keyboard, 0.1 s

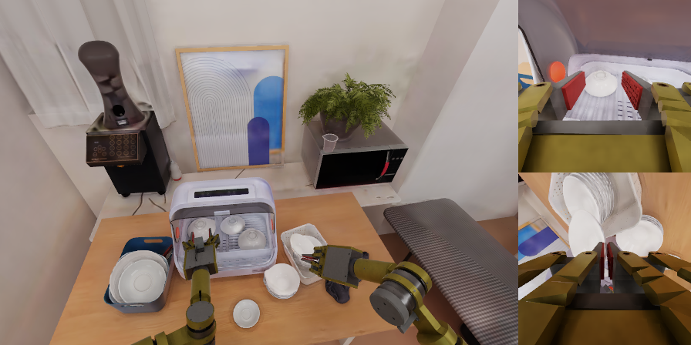R 154 720 414, -41 73 54, -28 46 -84, 4. L -203 743 521, -21 39 90, 97 -3 24, 54. Base. Camera 896, 0 65 76, 100 0 0

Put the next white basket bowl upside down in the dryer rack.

R> a10 s8 k1 e2 j4 x4 L> d10 r6 s20 l2
